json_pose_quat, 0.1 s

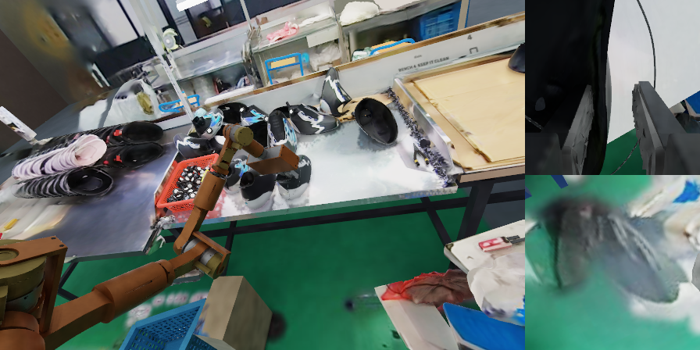R 513 -427 -284, 32 2 -95, 2 -100 -1, 84. L 853 424 98, 35 -29 -89, 0 -95 31, 16. Base. Head 36 46. Camera 329 21 675, 55 56 -62, 48 -82 -32
{"right": {"position": [0.513, -0.427, -0.284], "rotation": [0.006, -0.987, -0.012, -0.162], "gripper": 0.084}, "left": {"position": [0.853, 0.424, 0.098], "rotation": [0.152, 0.973, 0.029, 0.173], "gripper": 0.016}, "base": [0.000, 0.000, 0.000], "head": [0.620, 0.799]}

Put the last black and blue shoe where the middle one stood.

{"left": {"position": [0.853, 0.426, 0.109]}, "head": [0.618, 0.799]}
